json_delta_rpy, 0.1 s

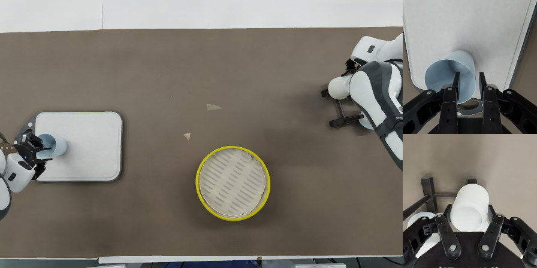R 685 -447 83, -1 -1 -100, 98 20 -1, 67. L 483 508 93, 10 -2 -99, -99 -9 -10, 30. Camera 457 11 896, 10 1 -99, -2 -100 -2

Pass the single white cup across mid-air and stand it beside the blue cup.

{"right": {"position": {"x": -0.1, "y": 0.0, "z": 15.1}, "grip": 0.30}, "left": {"position": {"x": 0.5, "y": -7.8, "z": 15.3}, "rotation": {"roll": -2.7, "pitch": -0.1, "yaw": -0.1}, "grip": 0.34}}
